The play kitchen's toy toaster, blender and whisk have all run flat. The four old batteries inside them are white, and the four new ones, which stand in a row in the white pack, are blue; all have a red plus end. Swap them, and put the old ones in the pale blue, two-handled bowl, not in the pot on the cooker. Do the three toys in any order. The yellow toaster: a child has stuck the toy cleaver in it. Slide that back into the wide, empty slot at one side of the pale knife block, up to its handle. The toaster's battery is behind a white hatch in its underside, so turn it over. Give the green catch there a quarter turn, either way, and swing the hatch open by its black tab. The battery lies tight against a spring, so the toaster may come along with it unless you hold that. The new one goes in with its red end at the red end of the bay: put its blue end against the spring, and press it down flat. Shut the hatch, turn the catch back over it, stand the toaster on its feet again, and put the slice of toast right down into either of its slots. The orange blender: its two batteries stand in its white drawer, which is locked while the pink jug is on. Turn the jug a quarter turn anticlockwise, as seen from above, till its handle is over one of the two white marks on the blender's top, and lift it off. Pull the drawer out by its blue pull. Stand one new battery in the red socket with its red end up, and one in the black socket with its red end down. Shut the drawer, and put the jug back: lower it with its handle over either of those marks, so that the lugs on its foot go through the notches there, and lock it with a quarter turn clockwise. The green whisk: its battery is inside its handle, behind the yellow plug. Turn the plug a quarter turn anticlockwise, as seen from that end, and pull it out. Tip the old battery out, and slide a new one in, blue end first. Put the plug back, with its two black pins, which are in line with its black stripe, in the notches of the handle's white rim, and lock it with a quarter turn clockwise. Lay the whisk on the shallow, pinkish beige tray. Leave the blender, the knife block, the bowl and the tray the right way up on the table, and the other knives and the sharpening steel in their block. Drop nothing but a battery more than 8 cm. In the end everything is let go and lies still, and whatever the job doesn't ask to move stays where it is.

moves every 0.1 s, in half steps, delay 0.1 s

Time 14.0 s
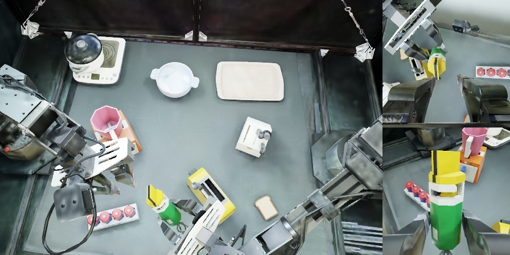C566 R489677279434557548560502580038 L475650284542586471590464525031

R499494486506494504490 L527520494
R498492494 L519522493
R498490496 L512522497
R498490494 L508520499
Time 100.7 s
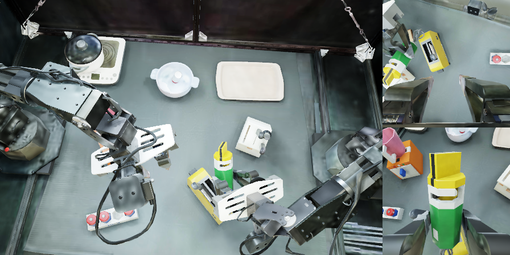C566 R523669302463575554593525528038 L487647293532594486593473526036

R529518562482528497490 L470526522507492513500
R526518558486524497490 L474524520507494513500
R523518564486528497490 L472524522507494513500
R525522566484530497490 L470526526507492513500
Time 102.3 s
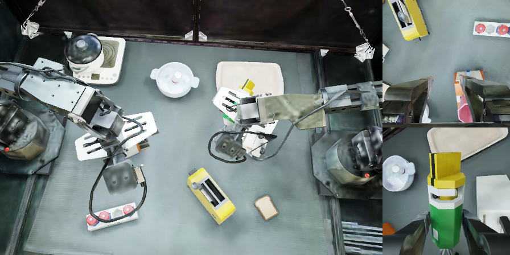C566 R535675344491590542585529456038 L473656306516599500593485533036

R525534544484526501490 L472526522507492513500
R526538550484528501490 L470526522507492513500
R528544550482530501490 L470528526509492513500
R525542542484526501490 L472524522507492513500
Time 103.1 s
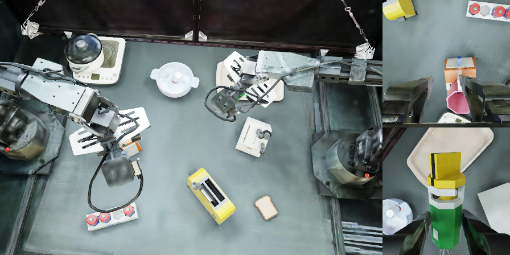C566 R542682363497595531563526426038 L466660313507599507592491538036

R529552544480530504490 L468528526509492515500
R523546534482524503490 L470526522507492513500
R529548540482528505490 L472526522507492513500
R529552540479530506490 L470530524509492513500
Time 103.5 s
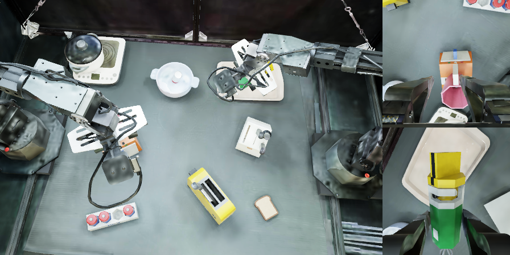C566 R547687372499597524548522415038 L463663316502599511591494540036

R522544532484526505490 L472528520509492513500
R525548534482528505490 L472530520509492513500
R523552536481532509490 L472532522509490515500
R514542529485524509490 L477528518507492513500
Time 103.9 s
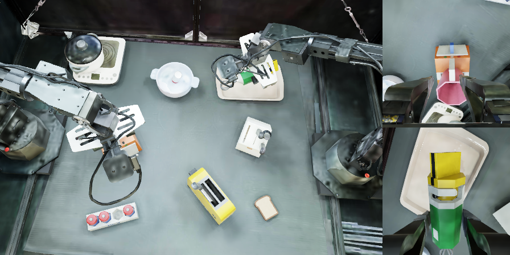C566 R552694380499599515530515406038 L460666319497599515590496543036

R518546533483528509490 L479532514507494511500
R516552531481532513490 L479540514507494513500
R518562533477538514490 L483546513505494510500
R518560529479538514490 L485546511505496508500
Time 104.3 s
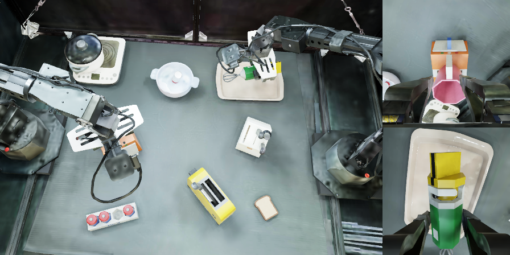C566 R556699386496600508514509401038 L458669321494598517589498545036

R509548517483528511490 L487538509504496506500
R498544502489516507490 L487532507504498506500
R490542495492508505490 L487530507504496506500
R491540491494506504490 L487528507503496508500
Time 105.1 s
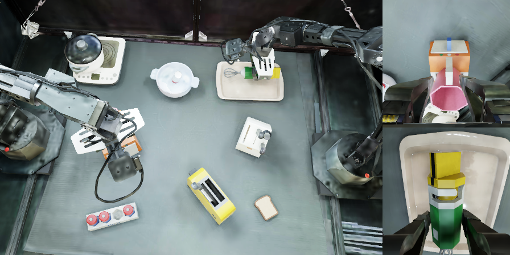C566 R557710391491600503498503400038 L458675322493598517589498545036

R501534484492504501490 L488522505504498506500
R503532484492504501490 L488520505504498506500
R503528484492504501490 L488518505502498506500
R501522484494504500490 L488516503502498506500
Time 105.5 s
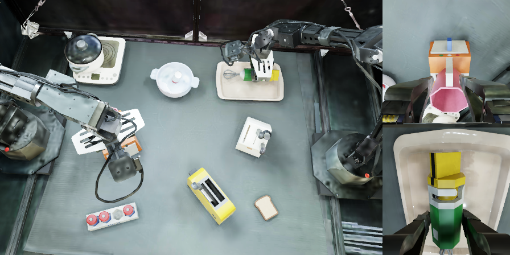C566 R557713391490599503496502400038 L458676323494598518589498545036

R501518484494502500490 L488514505504498506500
R501518482494502500490 L488514505504498506500
R501518482494502500490 L488514503501498508500
R501518482494502500490 L490512501502498506500
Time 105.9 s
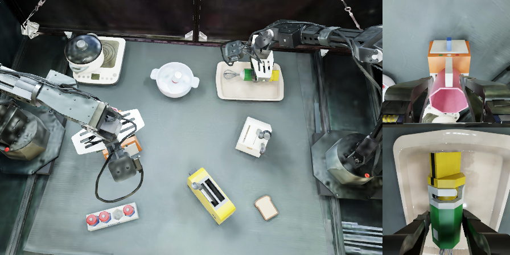C566 R557713391491600503496502400038 L457677323493598518589498545036

R499512486 L494508502
R499508492 L496504502
R498504494
R498502496
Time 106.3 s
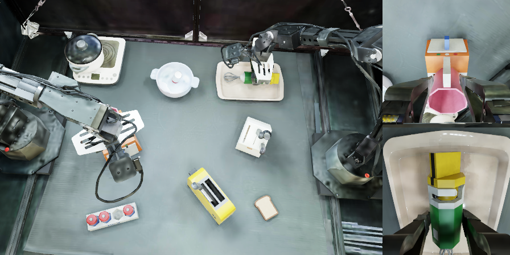C566 R558715390491600501495500400038 L456678323491598519589500546036

hold
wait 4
R498506500498498502490
R500512502
R500516502498496500490
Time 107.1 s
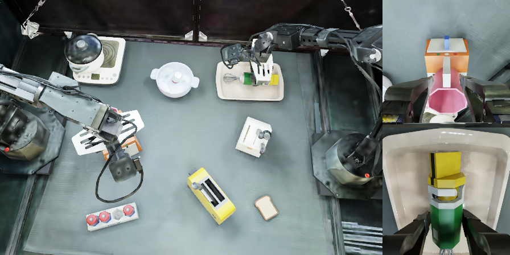C566 R557715389490600500495499400038 L456678323490598519589500546036

R502516504
R500500500500500500490
R500500500
R500500500
R500498500
R502496500
R502494500
R502494500
R502494500500500500517 L500512502
R502494502500500500517 L500522502
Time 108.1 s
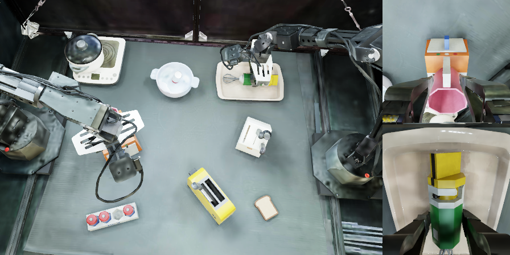C566 R557716389490599500496499400039 L456678323490598519589500546036

R502494500500500500515 L500526504
R502496502 L500522506
R500494504 L498520504
R500496504 L500518504
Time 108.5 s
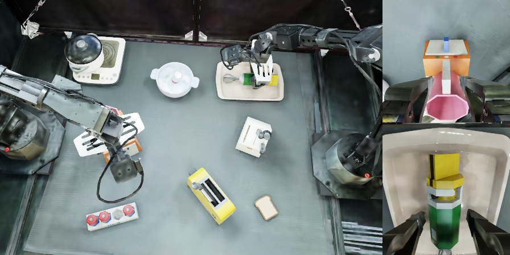C566 R557716389490600499496499400053 L456682324490598518589500546036

R500496502 L498516504
L500516504
L500510504
L500506502
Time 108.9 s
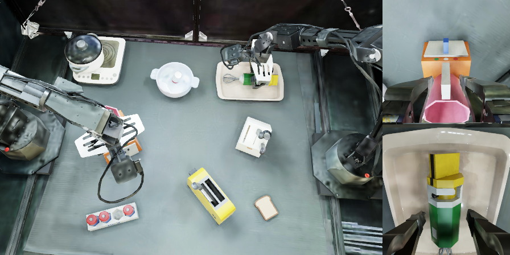C566 R557715389490600499496499400053 L455685324490598518589500546036

hold
hold
hold
L502502502500500500464
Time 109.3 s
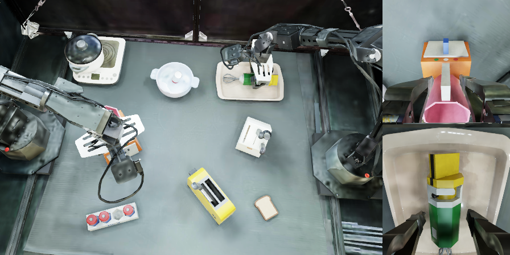C566 R557715389490600499496499400053 L455685324490598518589500546036

L500502500498500500464
L502500500498500500478
L500500502500500500489
L500500502500500500489
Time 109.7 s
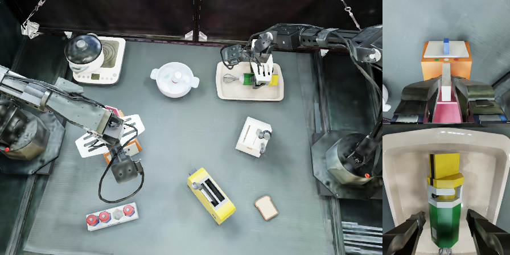C566 R557715389490600499496499400053 L456685324490598518589500546012

L500500502500500500489
L512496505498484498490
L524492506498468498490
L527492510498456498490
L527492512500456498490
L525492512500456498490
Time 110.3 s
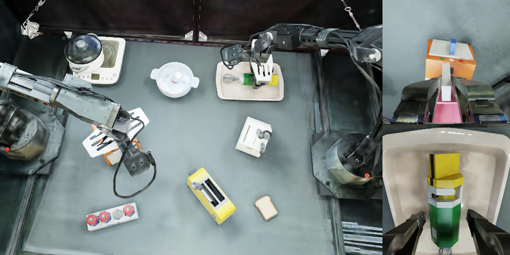C566 R557715389490600499496499400053 L458685326487598515578501562012

L523494514500456498490
L521492514500456498490
L521492516500458498490
L519492517498456498490
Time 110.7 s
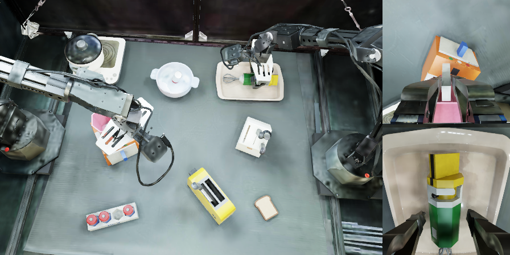C566 R557715389490600499496499400053 L461686329482598511555501583012

L521492518498456496490
L517492517500456498490
L517492517500458498490
L515492519500458498490
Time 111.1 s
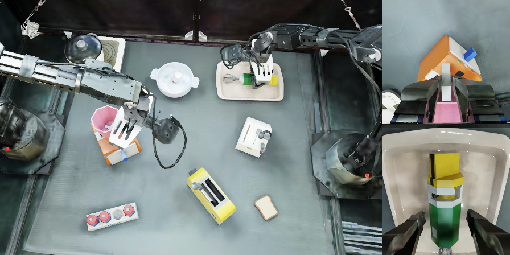C566 R557715389490600499496499400053 L462686332481598506534501594012

L512492521500456498490
L512492521500456496490
L510492521500456498490
L508492521500458498490
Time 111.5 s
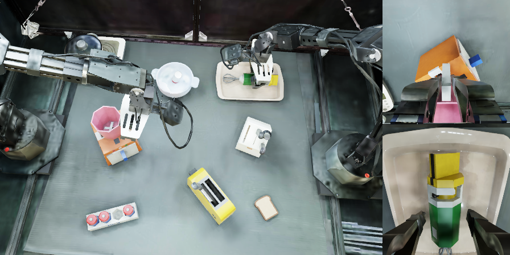C566 R557715389490600499496499400053 L463686336479598500506501600012

L506492521500458496490
L500496522500458498490
L494498522500456500490
L492492521500456496490
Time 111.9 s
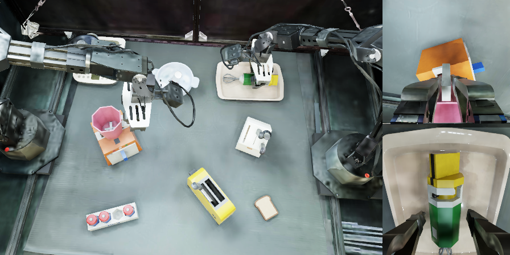C566 R557715389490600499496499400053 L462686340480598494476501597012

L494484522500456494490
L493484519500460494490
L493486515502466496490
L495488512502472496490
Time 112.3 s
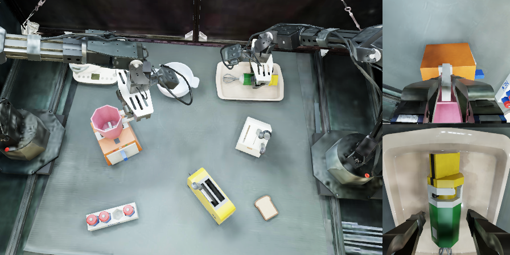C566 R557715389490600499496499400053 L461685344483598489454502589012

L498490506500484496490
L500490504500492496490
L500498502500496500490
L500502500500498502490
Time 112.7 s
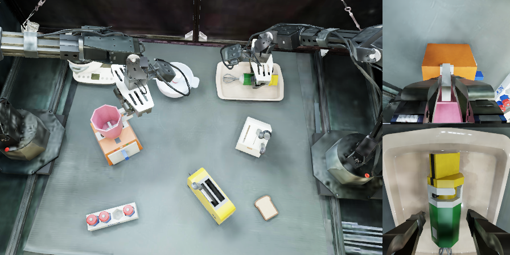C566 R557715389490600499496499400053 L461685345484598488447502585012

L500506500
L500506500
hold
hold
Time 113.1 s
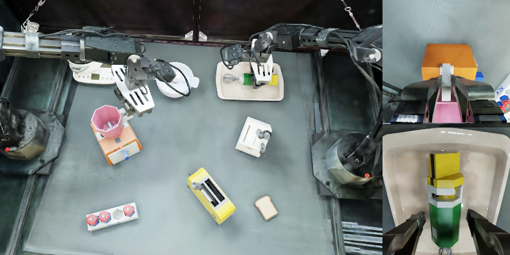C566 R557715389490600499496499400053 L461685345484598488447502585012

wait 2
R498470502502500502500
R496440506
R496440506
R488438495502506500500
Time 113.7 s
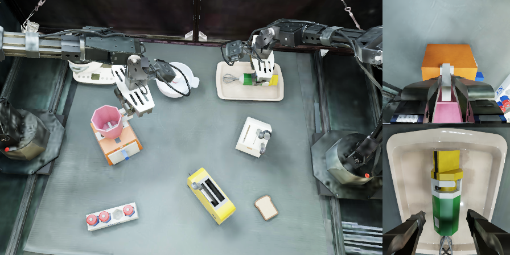C566 R556708389489599500497500400053 L461686345484598488446502584012

R481434485502510496500
R477436480502508496500
R469444464502508494483
R463448453501514492483
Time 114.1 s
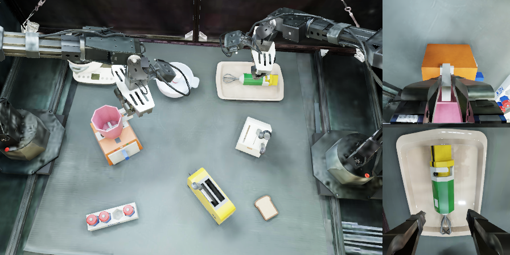C566 R554698386492600502489501401047 L461686345484598488446502584012

R460452449501514492489
R456454447501512492500
R454456444503512492500
R452456442503512492500
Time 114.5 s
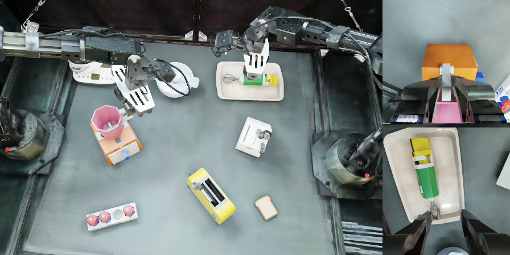C566 R548691378497600502480501402036 L461686345484598488446502584012

R452458440504512494500
R455460438504510494500
R453460438504510496500
R467472459502506498500
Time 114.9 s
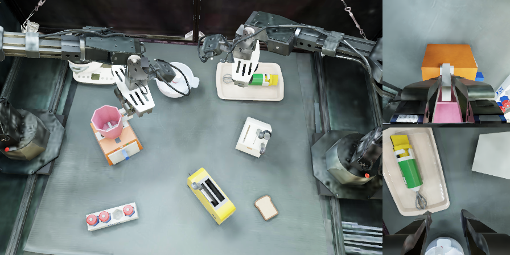C566 R539683367501600504471504404036 L461686345484598488446502584012

R467472457504506498500
R466468451504512496500
R457464437504512496500
R468478451502506496500
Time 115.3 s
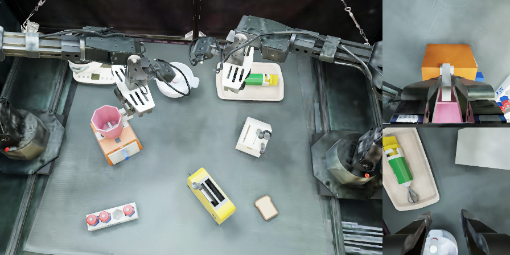C566 R533677358503600506465507407036 L461686345484598488446502584012

R469484454504506496500
R466482449504510494500
R459478435504510494500
R470486450504504496500
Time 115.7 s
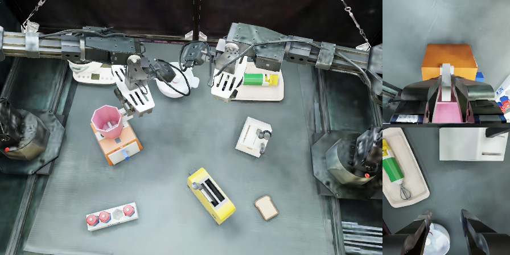C566 R528673349505600508459509409036 L461686345484598488446502584012

R472488450504506496500
R468484447506512496500
R461480433506512496500
R472488448504506496500
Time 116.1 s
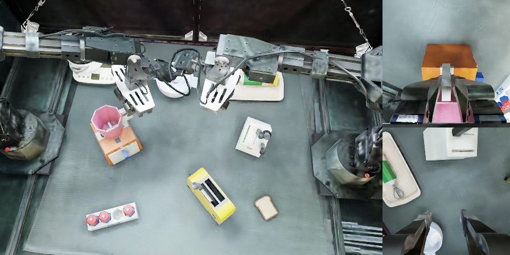C566 R523670342506599510454512412036 L461686345484598488446502584012

R472490448504506498500 L502474500
R470486444506512498500 L504448500500500496490
R465482429508514499500 L510424503503500492490
R474490446506506496500 L512436503503500490490
